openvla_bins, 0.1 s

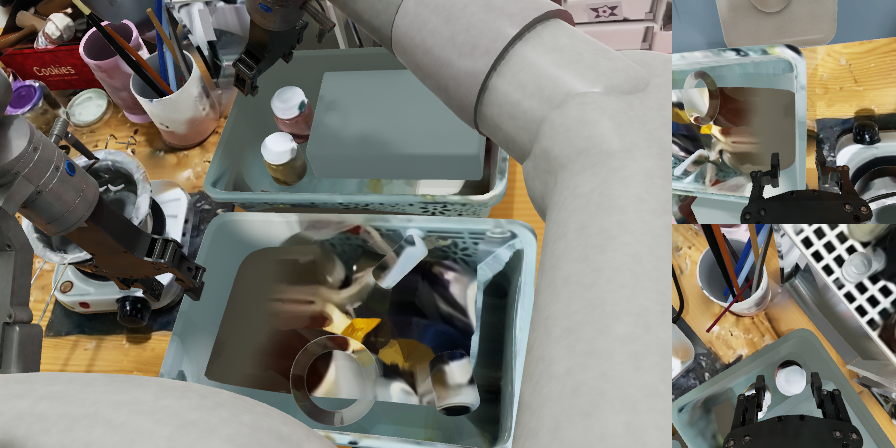R -74 -171 849, -14 24 96, 65 -71 28, 49. L -154 57 720, 42 52 74, -89 7 45, 40. Camera 688, -23 -52 -82

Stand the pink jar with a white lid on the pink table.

128 129 129 128 128 128 175 128 128 128 128 128 128 143
